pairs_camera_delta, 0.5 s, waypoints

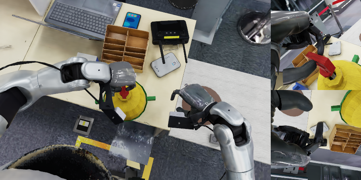R 144 51 771, -38 30 88, -50 -86 8, 30, tips 67 128 80, 21 158 113, 8 114 53, -11 115 52, -33 111 53. L -42 -3 783, 2 28 96, -100 7 0, 13, tips 43 -117 86, 16 -132 112, -6 -101 57, -21 -103 55, -45 -99 55. Camera 1002, 0 -29 -96

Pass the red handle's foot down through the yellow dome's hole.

R: position x=+0 y=+0 z=+0 rotation rx=-0.1 ry=+0.0 rz=+0.0 grip=+5 thumb thumb_x=+0 thumb_y=+0 thumb_z=+0 index index_x=+0 index_y=+0 index_z=+0 | L: position x=-1 y=+7 z=+22 rotation rx=-0.1 ry=+0.0 rz=+0.1 grip=-13 thumb thumb_x=+0 thumb_y=+0 thumb_z=+0 index index_x=+0 index_y=+0 index_z=+0
